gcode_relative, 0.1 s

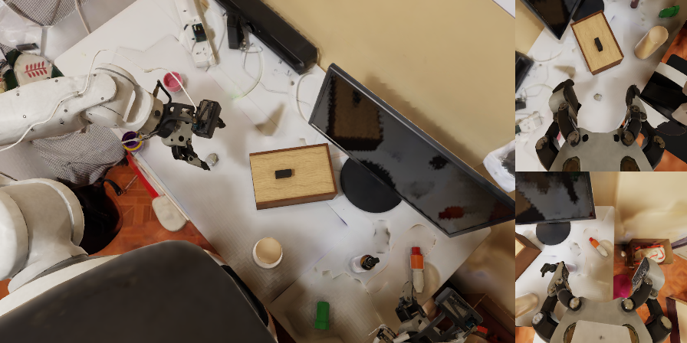R 456 -246 193, 79 12 -60, 12 -99 -3, 120. L 300 290 203, 47 -56 -68, -79 -61 -4, 86. Camera 200 -2 1041, 17 22 -96, 79 -61 0

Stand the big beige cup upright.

T2 G91 G1 X0.7 Y-5.2 Z-1.6 A0.2 B0.0 C-0.9 S84.9
